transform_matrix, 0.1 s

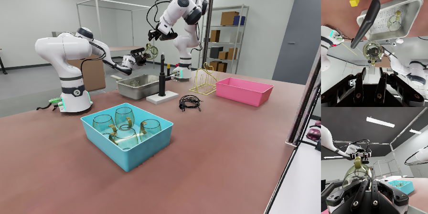R 29 -10 289, 83 -40 38, -36 -91 -19, 9. L 96 8 400, -83 17 -53, -15 -99 -8, 45. Camera 990 -823 429, -64 65 -40, 71 70 1
right matrix: -0.427 -0.355 0.831 0.029 -0.026 -0.914 -0.404 -0.010 0.904 -0.194 0.382 0.289; gripper: 0.009
left matrix: 0.539 -0.146 -0.829 0.096 -0.012 -0.986 0.166 0.008 -0.842 -0.079 -0.534 0.400; gripper: 0.045

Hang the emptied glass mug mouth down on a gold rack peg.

right matrix: -0.434 -0.343 0.833 0.032 -0.032 -0.918 -0.394 -0.010 0.901 -0.198 0.387 0.292; gripper: 0.000
left matrix: 0.545 -0.144 -0.826 0.094 -0.012 -0.986 0.164 0.010 -0.838 -0.080 -0.539 0.400; gripper: 0.046
